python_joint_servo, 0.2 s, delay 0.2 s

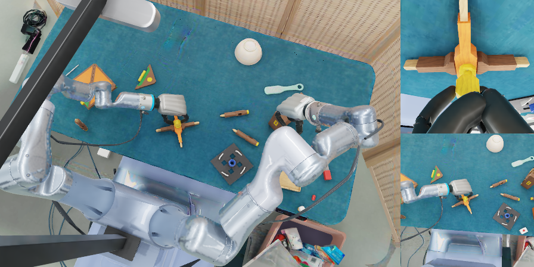R joints 86 -45 -50 -58 -133 72 69, 389 -347 291, -52 -5 -85, 54 75 -38, 34, tips -22 89 120, -41 115 146, -39 76 93, -50 75 74, -64 75 60. L joints -64 -91 -1 -68 105 34 -15, 362 28 55, -43 -26 -87, 50 -87 1, 26, tips 11 95 120, 34 114 148, 30 72 85, 43 79 70, 57 75 56. Camera 7 -193 1224, 28 10 -95, 34 -94 0
right.servo_j([1.502, -0.794, -0.868, -1.007, -2.326, 1.260, 1.213])
right.gripper.move(0.034)
right.move_thumb(-0.022, 0.089, 0.120)
right.move_index(-0.041, 0.115, 0.146)
right.move_middle(-0.039, 0.076, 0.093)
right.move_ring(-0.050, 0.075, 0.074)
right.move_little(-0.064, 0.075, 0.060)
left.servo_j([-1.124, -1.585, -0.024, -1.191, 1.826, 0.585, -0.268])
left.gripper.move(0.026)
left.move_thumb(0.011, 0.095, 0.120)
left.move_index(0.034, 0.114, 0.148)
left.move_middle(0.030, 0.072, 0.085)
left.move_ring(0.043, 0.079, 0.070)
left.move_little(0.057, 0.075, 0.056)

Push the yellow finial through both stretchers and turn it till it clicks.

right.gripper.move(0.039)
left.servo_j([-0.958, -1.595, -0.233, -1.375, 1.453, 0.407, 0.249])
left.gripper.move(0.000)
left.move_thumb(0.011, 0.094, 0.120)
left.move_index(0.034, 0.113, 0.148)
